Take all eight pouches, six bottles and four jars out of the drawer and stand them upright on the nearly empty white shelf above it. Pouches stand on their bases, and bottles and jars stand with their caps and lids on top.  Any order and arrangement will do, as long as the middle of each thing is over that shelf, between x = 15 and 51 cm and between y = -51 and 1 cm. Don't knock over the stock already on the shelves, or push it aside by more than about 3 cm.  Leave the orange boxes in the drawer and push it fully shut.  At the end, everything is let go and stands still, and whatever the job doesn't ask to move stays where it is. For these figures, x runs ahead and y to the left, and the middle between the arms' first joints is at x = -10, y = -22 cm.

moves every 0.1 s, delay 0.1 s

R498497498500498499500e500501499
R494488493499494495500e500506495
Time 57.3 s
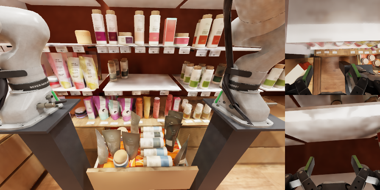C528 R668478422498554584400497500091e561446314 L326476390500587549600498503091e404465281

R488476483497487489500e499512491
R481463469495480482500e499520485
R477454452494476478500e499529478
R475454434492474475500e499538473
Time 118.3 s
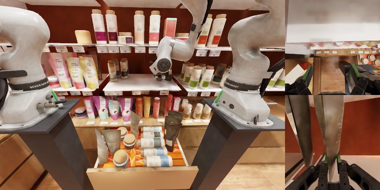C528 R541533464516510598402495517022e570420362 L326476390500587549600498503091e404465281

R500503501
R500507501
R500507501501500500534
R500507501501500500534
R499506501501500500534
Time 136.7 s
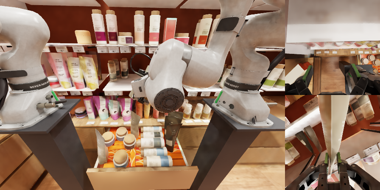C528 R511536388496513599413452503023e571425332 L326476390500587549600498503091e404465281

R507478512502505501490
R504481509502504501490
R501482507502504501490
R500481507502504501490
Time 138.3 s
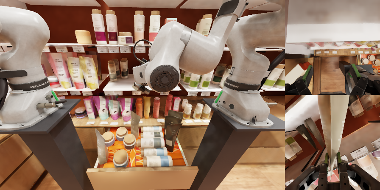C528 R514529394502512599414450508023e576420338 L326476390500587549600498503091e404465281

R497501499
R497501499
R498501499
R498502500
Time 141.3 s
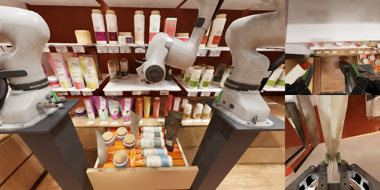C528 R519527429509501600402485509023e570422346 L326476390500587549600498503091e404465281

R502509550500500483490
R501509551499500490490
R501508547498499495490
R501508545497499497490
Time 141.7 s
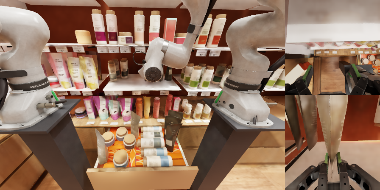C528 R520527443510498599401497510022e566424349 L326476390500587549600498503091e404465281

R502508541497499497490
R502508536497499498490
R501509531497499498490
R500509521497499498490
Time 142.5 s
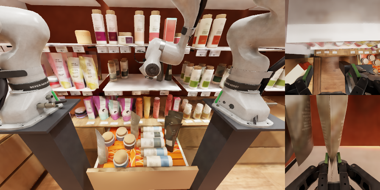C528 R521528458510500600400498510022e563425354 L326476390500587549600498503091e404465281

R502511515492499499490
R502510513492499499490
R501510513492499499490
R502509511492499499490
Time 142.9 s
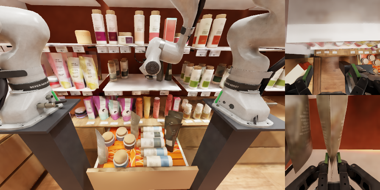C528 R521530461510503599400499510022e563425356 L326476390500587549600498503091e404465281

R501508508493499499490
R501506505494499499490
R501505502495499499490
R501505501495499499490
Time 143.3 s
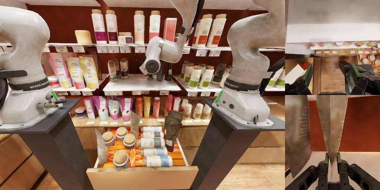C528 R521530463510505599401499510022e563425357 L326476390500587549600498503091e404465281

R502505501495499499490
R502504501495499500490
R503501501497499500490
R502499500
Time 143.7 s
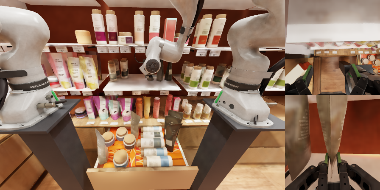C528 R521532464509508599400500509022e564425358 L326476390500587549600498503091e404465281

R503498498
R503499497
R503500496
R502501497
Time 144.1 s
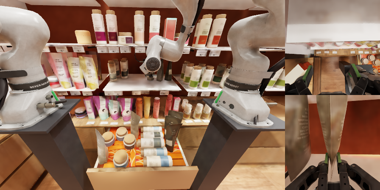C528 R522531464509509599400500509022e565424359 L326476390501587549600498503091e404465281

R501501498
hold
hold
hold
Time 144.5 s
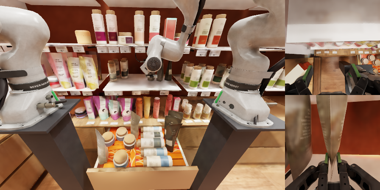C528 R522532463509510599400500509022e565423359 L326476390501587549600498503091e404465281

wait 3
R499503500
R499507500
R499507500500500500534
R500507501500501500534
R500507502501501500534
R500507502501501500526
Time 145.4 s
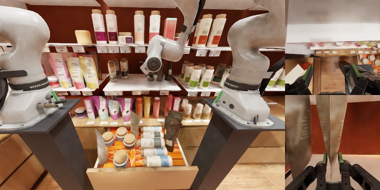C528 R522532463508510599400500508043e565423359 L326476390501587549600498503091e404465281

R500507502501501500513
R500507501
R500507501
R500507502
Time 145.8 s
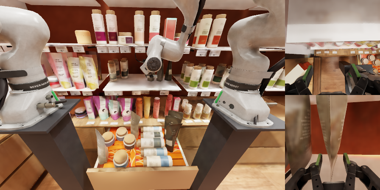C528 R522532463508510599400500508056e565424359 L326476390501587549600498503091e404465281

R500506502
R500505502
R500503501
hold
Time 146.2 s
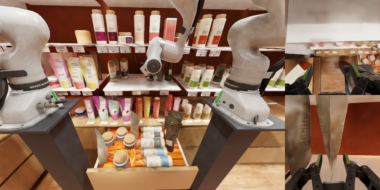C528 R521533463508509599400501508056e563425358 L326476390501587549600498503091e404465281

hold
R500496484
R499493470
R498491466
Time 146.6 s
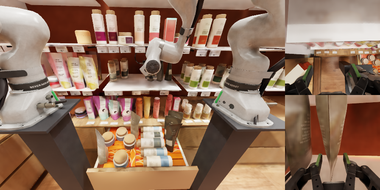C528 R521534462510509599400500510056e563426357 L326476390501587549600498503091e404465281

R498490457
R500490452
R503490449
R504489447497499499500
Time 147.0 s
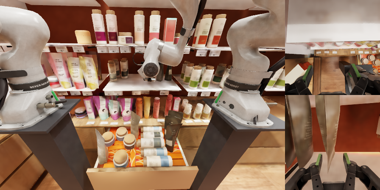C528 R518534450510507599401498510056e563426353 L326476390501587549600498503091e404465281

R505489446497499498500
R506488446497499498500
R507488458497499497500
R506489459498499497500
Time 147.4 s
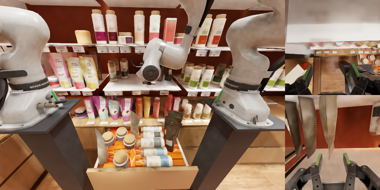C528 R517534435509508599400497509056e565425348 L326476390501587549600498503091e404465281

R506489458498500497500
R505490453498500497500
R504489461498499497500
R501490459498498497512
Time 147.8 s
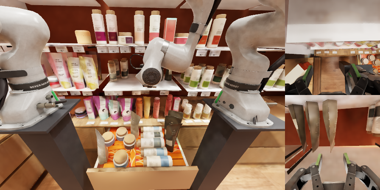C528 R517534423509508599400498510056e567424344 L326476390501587549600498503091e404465281

R500491459498499498512
R499491454498499498512
R498490463498499498500
R494498464499497498500
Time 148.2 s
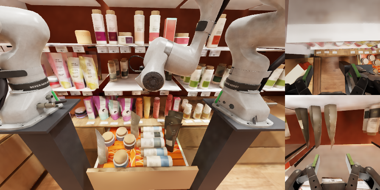C528 R516535411509509599400497509068e568424340 L326476390501587549600498503091e404465281

R492507467499495498500
R489514465499494498500
R491513473500495498500
R487521475501494498500
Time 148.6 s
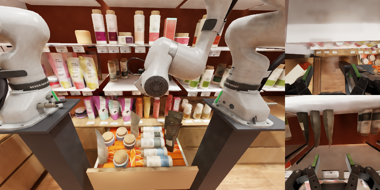C528 R514538401504511599400498504068e568426336 L326476390501587549600498503091e404465281

R484527478501492499500
R481534477501491500500
R483529481501492501500
R481530480501491501500
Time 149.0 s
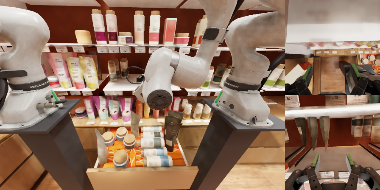C528 R510546394498511599400499498068e564431332 L326476390501587549600498503091e404465281

R479531479501490501500
R476534476500488501500
R478526481500489501500
R476527480501488502500
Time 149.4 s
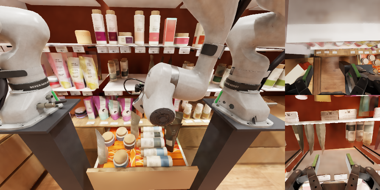C528 R506556388491511599400498492068e559438326 L326476390501587549600498503091e404465281

R474528479501487502500
R471531475501486502500
R475525479501488501500
R474526477501487501500
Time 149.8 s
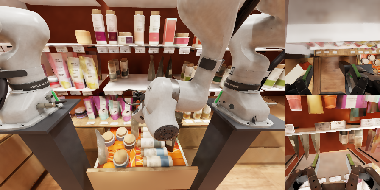C528 R502565382483511598401497483068e556446322 L326476390501587549600498503091e404465281

R473527476501486501500
R471530473500485502500
R475523477500487502500
R474524476500487502500
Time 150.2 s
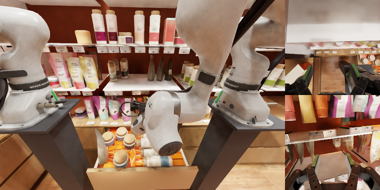C528 R497574375474511596403496474068e554454317 L326476390501587549600498503091e404465281

R473525474501486501500
R470528470500485501500
R474522475501487501500
R474523473501486502500
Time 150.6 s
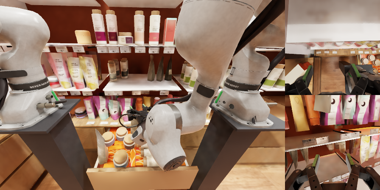C528 R492583368465511593406495465068e553461314 L326476390501587549600498503091e404465281

R472524471501485502500
R470526467500484502500
R474521472500486502500
R473521471500486502500
